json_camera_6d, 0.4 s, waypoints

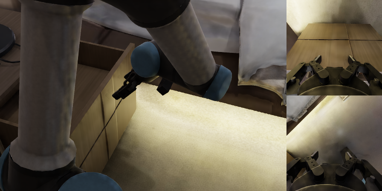R 498 25 584, 0 74 67, 46 60 -66, 85. L -66 -26 1031, -62 40 68, -35 63 -69, 85. Camera 965, 0 -74 -67
{"right": {"position": [0.498, 0.025, 0.584], "rotation": [0.886, -0.312, 0.342, 0.463, 0.596, -0.656], "gripper": 0.085}, "left": {"position": [-0.066, -0.026, 1.031], "rotation": [0.708, 0.661, 0.250, -0.346, 0.633, -0.692], "gripper": 0.085}}

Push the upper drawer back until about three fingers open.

{"right": {"position": [0.498, 0.025, 0.584], "rotation": [0.886, -0.312, 0.342, 0.463, 0.596, -0.656], "gripper": 0.085}, "left": {"position": [-0.114, -0.030, 1.051], "rotation": [0.702, 0.665, 0.255, -0.346, 0.632, -0.693], "gripper": 0.085}}
